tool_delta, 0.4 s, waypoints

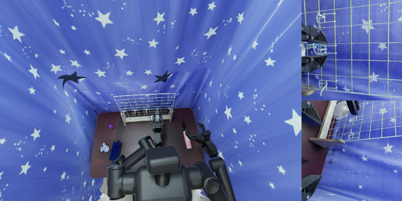R 294 1061 377, -39 34 85, 91 0 42, 108. L 29 1054 479, 2 6 100, 100 1 -2, 29. Camera 1316, -2 87 49, 100 2 0

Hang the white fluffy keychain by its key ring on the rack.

R500500500 L491501506500500500485
